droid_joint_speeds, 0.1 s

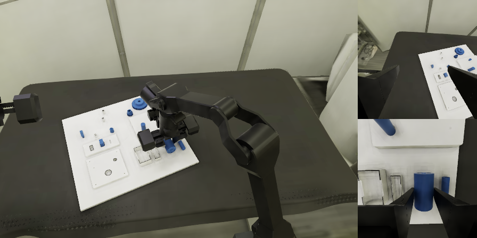R joints 31 118 90 -53 3 16, 368 -38 40, 16 4 -99, 26 -96 0, 30. L joints 21 74 78 -47 16 13, 350 336 278, 76 0 -65, 1 -100 1, 86. Camera -119 0 707, 66 -10 -75, -15 -99 0

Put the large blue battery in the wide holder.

[0.00, 0.00, 0.00, 0.00, 0.00, 0.00, 0.70, 0.00, 0.00, 0.00, 0.00, 0.00, 0.00, 0.00]
